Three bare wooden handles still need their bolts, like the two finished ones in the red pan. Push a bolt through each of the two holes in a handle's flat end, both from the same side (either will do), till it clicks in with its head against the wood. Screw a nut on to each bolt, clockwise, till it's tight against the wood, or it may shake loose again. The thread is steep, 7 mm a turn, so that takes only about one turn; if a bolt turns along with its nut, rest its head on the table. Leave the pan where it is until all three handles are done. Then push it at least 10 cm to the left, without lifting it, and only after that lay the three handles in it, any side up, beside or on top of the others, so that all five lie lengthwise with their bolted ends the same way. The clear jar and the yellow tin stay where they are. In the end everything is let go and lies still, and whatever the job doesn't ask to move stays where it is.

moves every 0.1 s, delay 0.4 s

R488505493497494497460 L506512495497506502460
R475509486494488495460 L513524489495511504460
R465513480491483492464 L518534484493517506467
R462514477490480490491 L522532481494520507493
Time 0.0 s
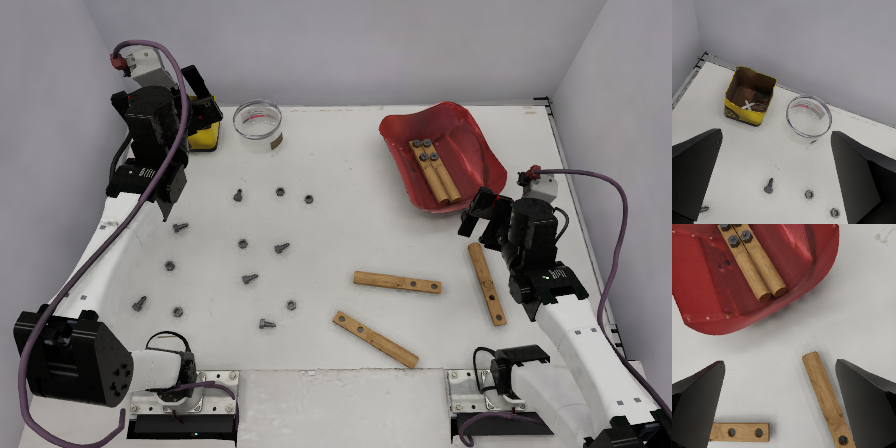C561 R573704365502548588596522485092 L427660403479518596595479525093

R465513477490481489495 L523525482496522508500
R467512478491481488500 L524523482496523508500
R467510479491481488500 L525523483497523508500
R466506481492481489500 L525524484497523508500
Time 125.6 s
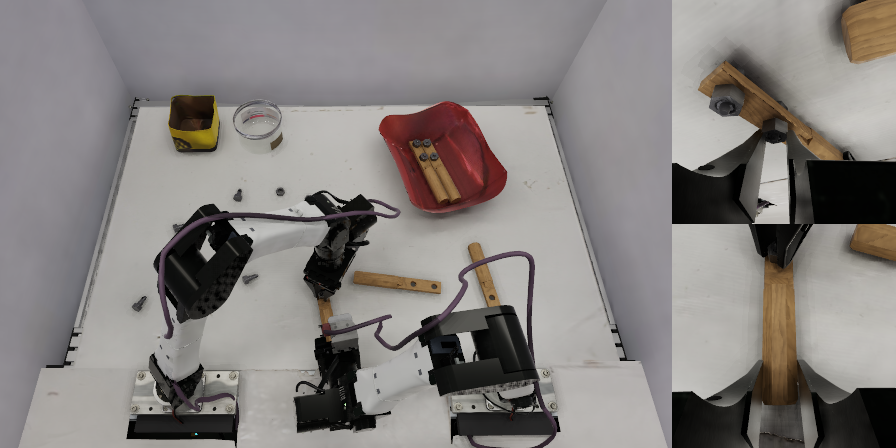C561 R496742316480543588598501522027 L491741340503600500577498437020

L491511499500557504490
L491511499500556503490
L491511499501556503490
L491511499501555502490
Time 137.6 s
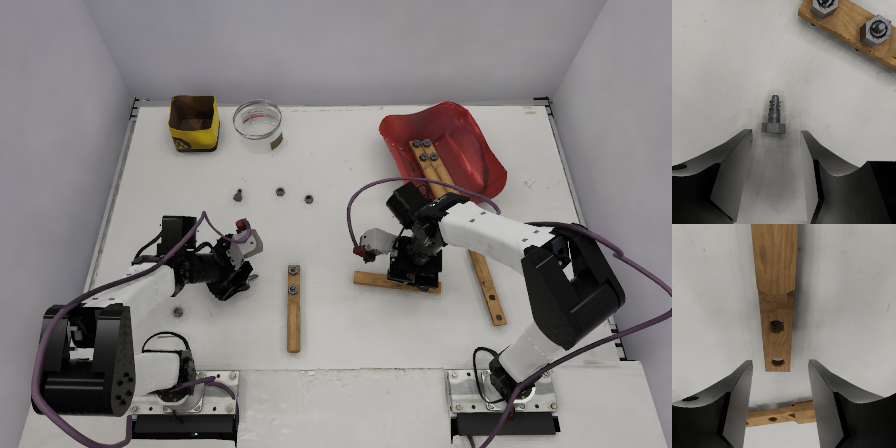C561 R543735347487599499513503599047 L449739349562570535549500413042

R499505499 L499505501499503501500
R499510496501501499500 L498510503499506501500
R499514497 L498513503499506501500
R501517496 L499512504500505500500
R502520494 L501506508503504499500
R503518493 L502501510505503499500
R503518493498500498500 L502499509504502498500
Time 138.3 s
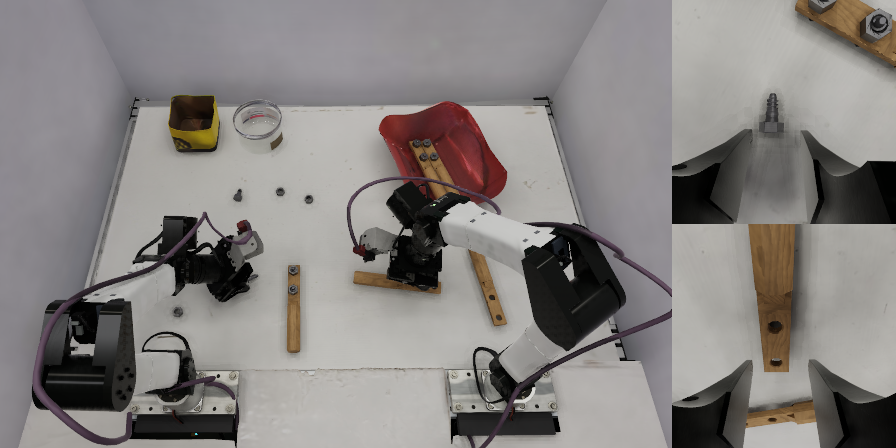C561 R543735348486599501514501599047 L448743348561573530547497412042

R503520492497500497500 L502499507504502498500
R504523491497500497500 L502499506503502498500
R505524490496500497500 L502499505503502498500
R505521490496500497500 L502500505502502498500
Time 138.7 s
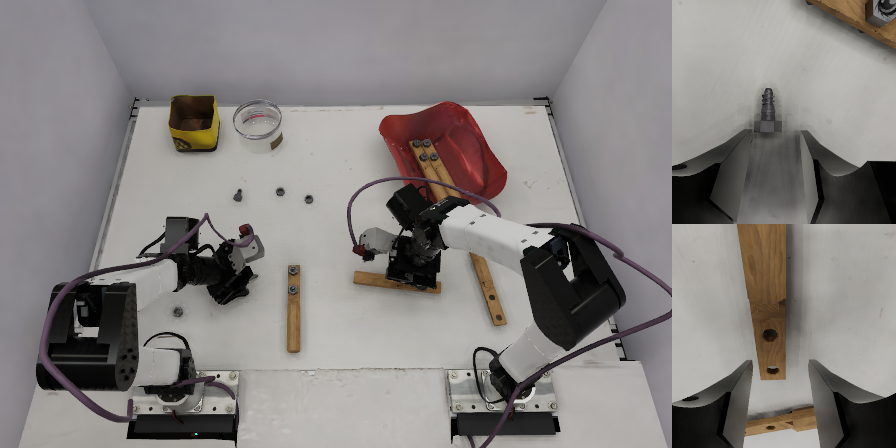C561 R542737349485599503514499599047 L448744349561573530546498411042

R504517491497500497500 L501499504
R504515491497500497500 L501499503
R504515490497500497500 L501499502
R505515490496500497500 L501499502
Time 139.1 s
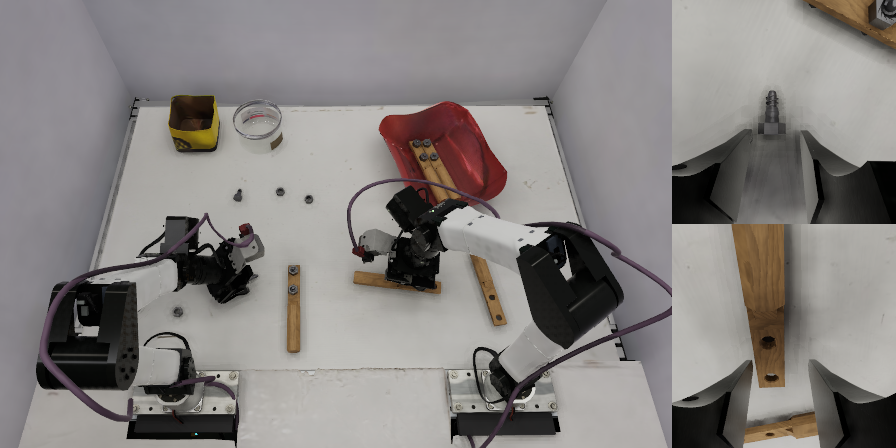C561 R543739349485599503514499599047 L448744349562572531545499411042

R505513490496500497500 L500499502
R503507495498500498500
R501502498
hold
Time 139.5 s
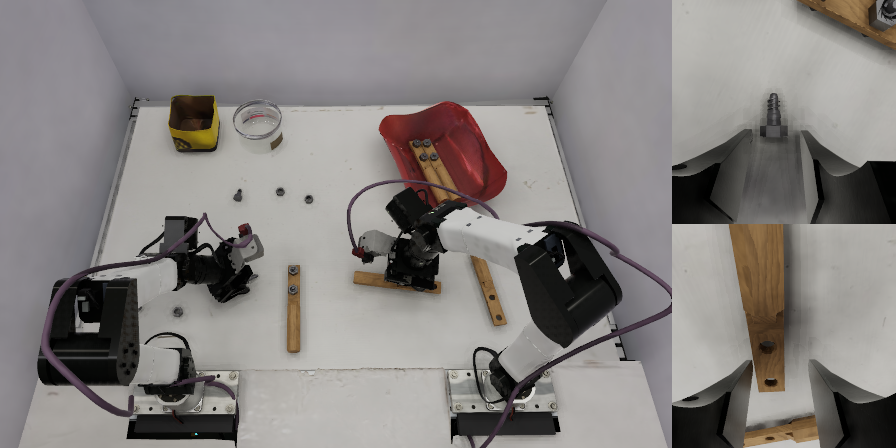C561 R543741348486599502514500599047 L449744350563571531544499410042

hold
hold
hold
hold
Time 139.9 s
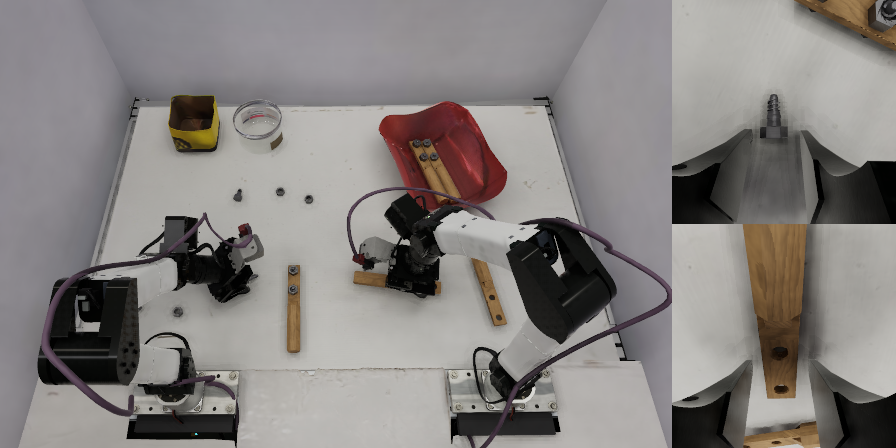C561 R543743346488599500514502599047 L449744350563571531544499410042

hold
hold
hold
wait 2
R500499500500500500460 L500500499500499501460
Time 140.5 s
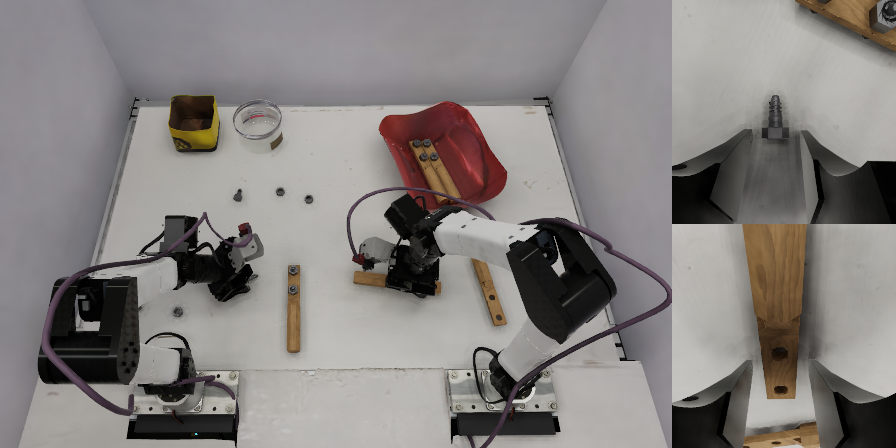C561 R544743346488599500514502599047 L449744350564571531544500410042

R500499500500500500460 L500500499500499501460
R500499500500500500464 L500500499500499501471
R500499500500500500474 L500500499500500501480
R500499500500500500474 L500500499500500501480
R500499500500500500474 L500500499500499500480
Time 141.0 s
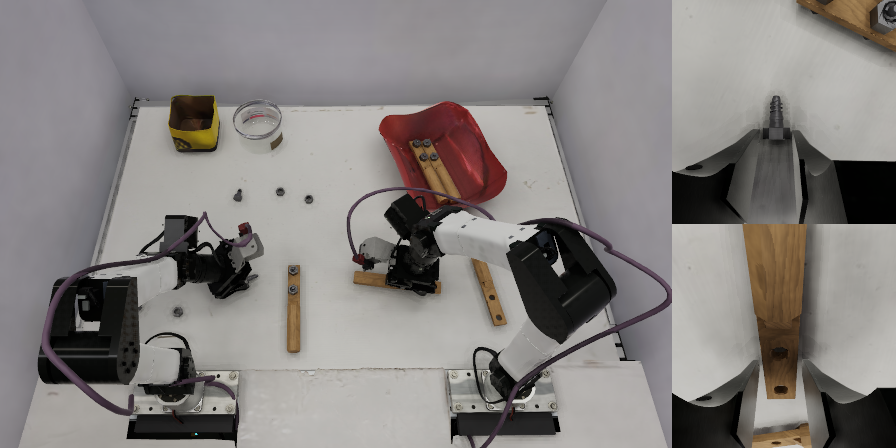C561 R544743346488599500515502599026 L449744350563571531544500410021

hold
hold
hold
L500502498
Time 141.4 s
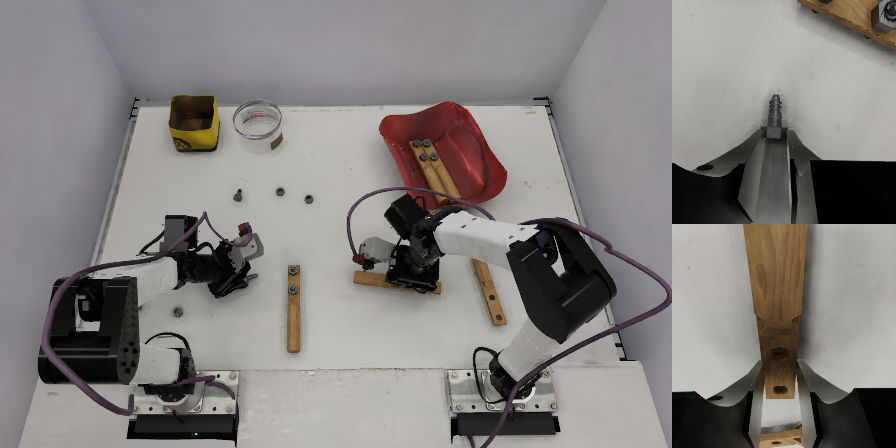C561 R544743346488599500515502599026 L448744350563571531544500410021

L500502498
L500502498
L500502498
L500502498
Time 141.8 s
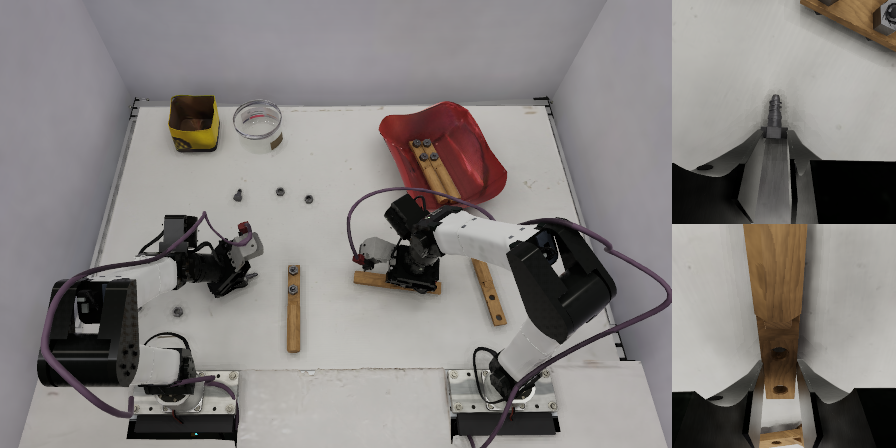C561 R544743346488599500515502599026 L448743351563571532545500411021

hold
hold
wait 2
R499485501
R498471502
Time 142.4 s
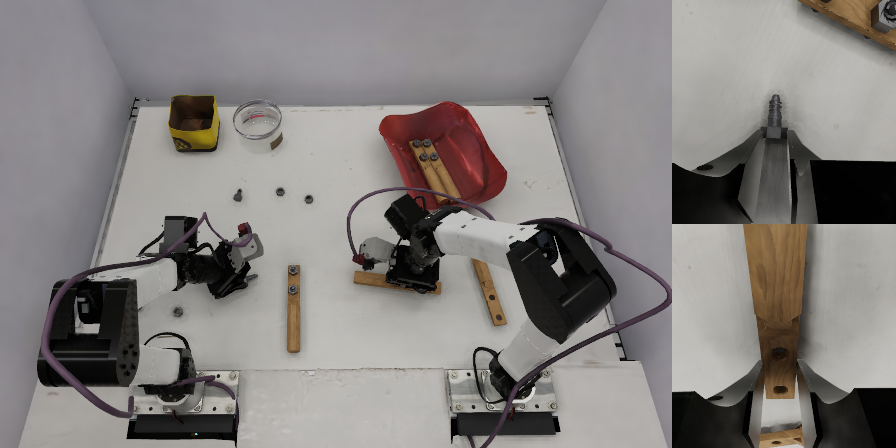C561 R544743346488599500515502599026 L448744350563571532545500411021

R490465507497504504490
R481465512493508507490
R474475514487513511490
R472485510482515513490
R473494506477517513490
R471495505476518514490
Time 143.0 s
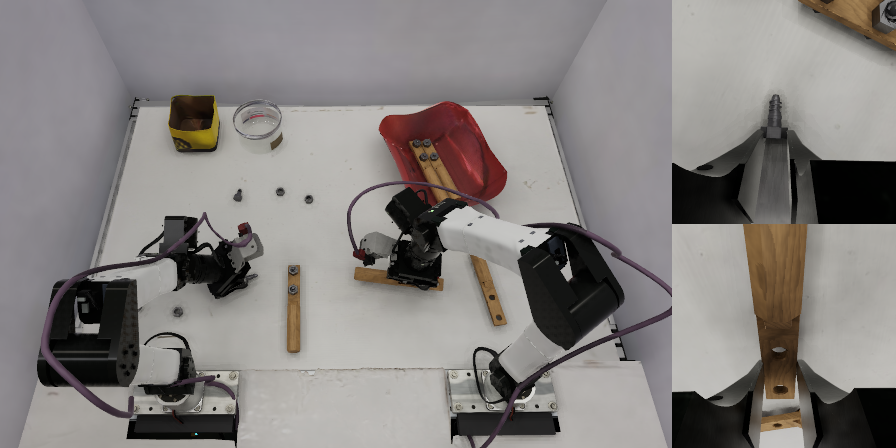C561 R542734348486599501516501599026 L448744350563571532545500411021

R468492506477518516490
R466490508478519517490
R466489509478519517490 L503487500
R465489509477519517490 L505473501500501499490
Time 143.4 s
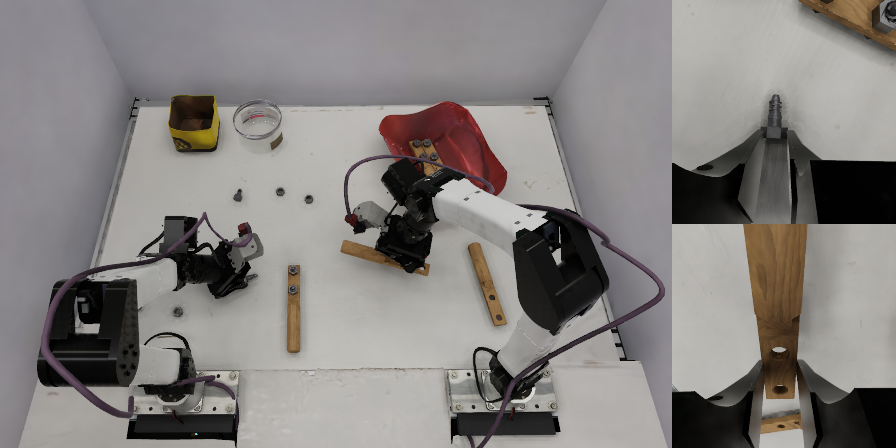C561 R534729353475596490529517594026 L448744350563571532545500411021

R464489510477519518490 L516467504503501493490
R464488510477519518490 L527463510506501487490
R464487511477519518490 L537468510507502482490
R463485512477519519490 L543470512507502478490
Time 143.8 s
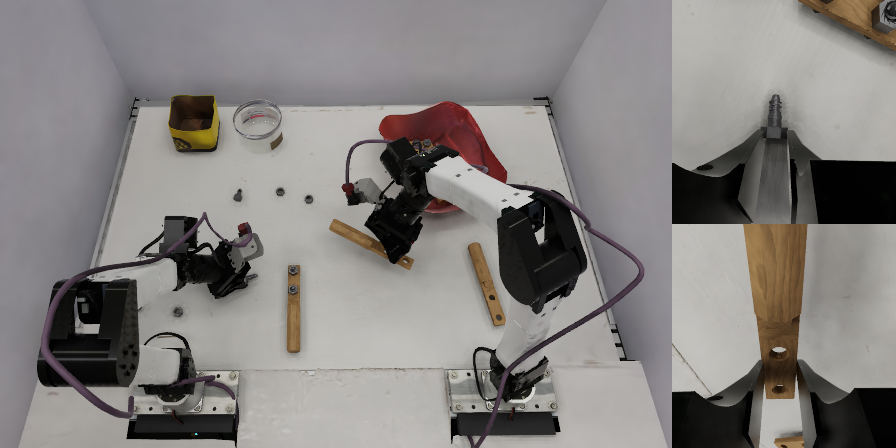C561 R525726358460590482541536584026 L449743349563571531545500411021

R463485514477519519490 L545471513508502477490
R463485515477519520490 L545469514509502476490
R463484517478519520490 L545467516511501475490
R463484519479519520490 L545466517511501475490
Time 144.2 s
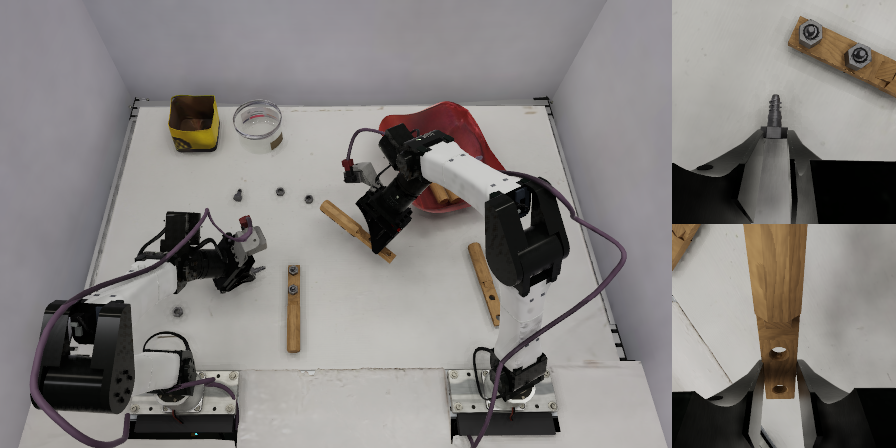C561 R517723361445580475549555568026 L457735352571562534543500410021

R463483522481519521490 L544466517512501475490
R464483524483517520490 L541464519512501477490
R470485522486514518490 L532465518512500480490
R474488519486513517490 L526466517511500484490
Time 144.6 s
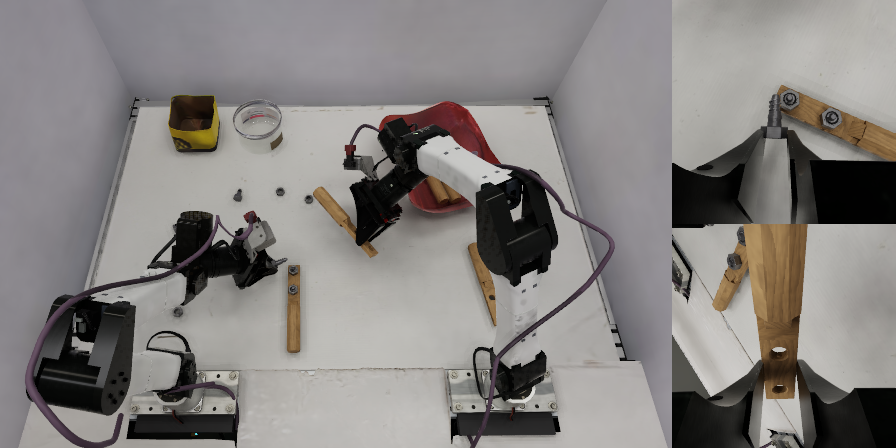C561 R509721363431567472552572546026 L469730353582544536542497409021

R477491517487511516490 L521469515510500488490
R480494515488510515490 L519474512508500491490
R483495513489508513490 L516478511507499493490
R488497510492505511490 L513481513506498495490
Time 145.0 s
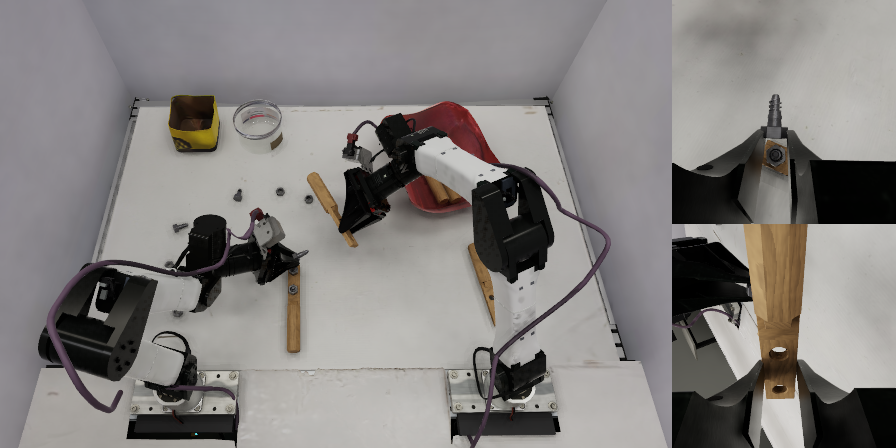C561 R500716368420555477548583528026 L479725357588528538541495409021

R492499507495502509490 L511483515506497496490
R496501505497500507490 L510484516505497497490
R498503503498499506490 L511483517505497498490
R499504502498499506490 L511481518505497498490
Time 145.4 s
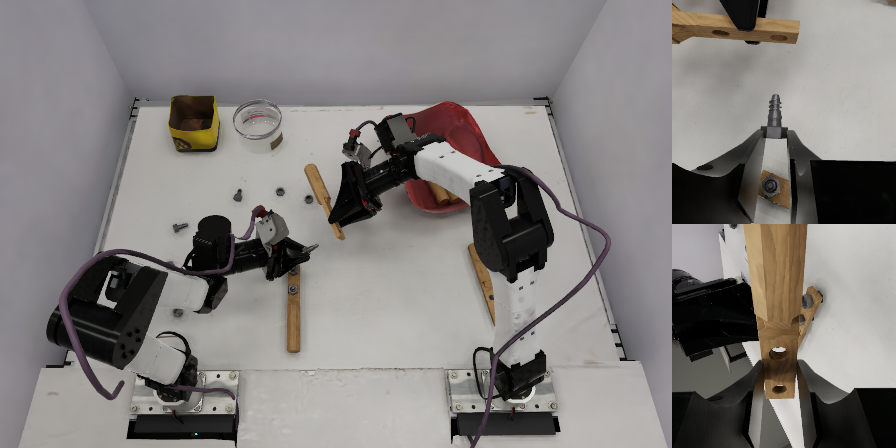C561 R496714371414547481544588515026 L484721357591521536538495408021

R499504502498499506490 L509483517505497498490
R499505501498499505490 L505487515504497499490
R500505501499499503490 L503490513503497499490
R501502501 L502490512503497499490
